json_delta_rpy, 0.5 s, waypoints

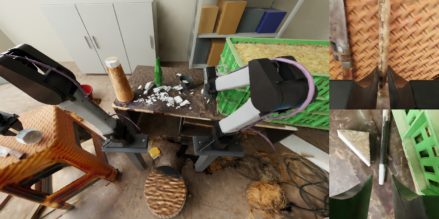R 303 -244 55, 65 -40 -64, -47 -88 6, 29. L -51 619 163, 5 35 -94, 99 -15 -1, 13. Camera -247 13 562, 65 4 -76, 4 -100 -2

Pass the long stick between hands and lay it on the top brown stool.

{"right": {"position": {"x": -0.1, "y": 0.0, "z": -0.1}, "grip": 0.32}, "left": {"position": {"x": -4.7, "y": -3.2, "z": -5.4}, "rotation": {"roll": -0.3, "pitch": 0.1, "yaw": -0.2}, "grip": 0.00}}
